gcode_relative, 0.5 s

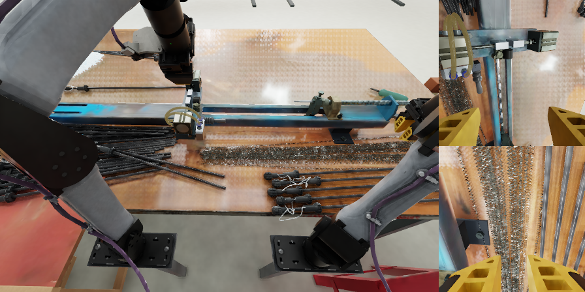R 286 -504 134, 9 8 -99, -100 -3 -9, 18. L 350 98 302, 50 0 -87, 87 0 50, 57. Camera -82 1 551, 60 2 -80, 2 -100 -1

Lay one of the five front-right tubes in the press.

T1 G91 G1 X-17.4 Y-30.9 Z-62.5 A-0.6 B2.0 C0.6 S16.8
